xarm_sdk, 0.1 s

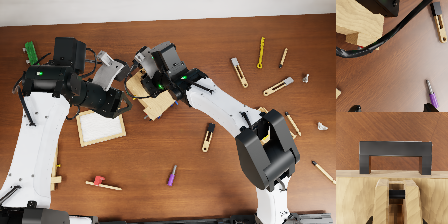R 450 79 121, 47 51 -73, 70 -71 -5, 23. L 313 133 240, 15 -53 -83, -56 -74 37, 39. Camera 27 32 896, 37 -2 -93, -5 -100 0
right.set_servo_cartesian([449.8, 78.9, 121.1, -176.4, -43.3, 42.2])
right.set_gripper_position(203)
left.set_servo_cartesian([312.9, 133.4, 240.0, 156.0, -24.3, -26.6])
left.set_gripper_position(350)

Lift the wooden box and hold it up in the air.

right.set_servo_cartesian([429.4, 76.1, 138.0, -184.0, -50.1, 59.1])
right.set_gripper_position(0)
left.set_servo_cartesian([312.7, 122.2, 243.9, 154.6, -26.3, -28.5])
left.set_gripper_position(362)
